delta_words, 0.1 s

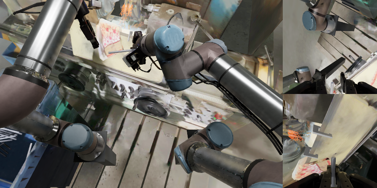R -36 581 514, -38 75 54, 13 62 -77, 10. L -193 545 513, 35 80 -49, -18 57 80, 33. Camera 998, 0 89 46, 100 1 0

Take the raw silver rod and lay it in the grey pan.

R right 106 up 15 away 11 tipnear 10 cw 7 tipleft 1 close 10 L left 97 down 1 near 16 tipaway 2 ccw 8 tipleft 3 open 1
